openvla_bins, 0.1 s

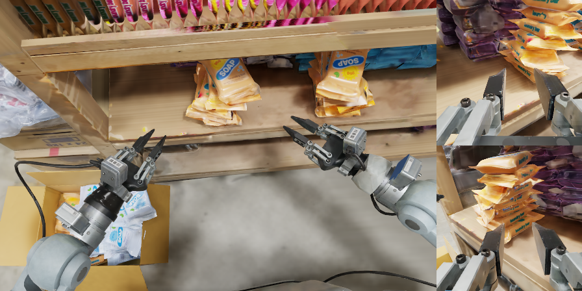R 156 -45 715, -79 -54 29, 61 -71 34, 30. L -129 -19 711, 51 -76 39, 86 45 -24, 29. Camera 772, 0 -31 -95

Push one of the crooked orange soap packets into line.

127 128 128 128 128 128 71 129 127 128 129 129 129 71
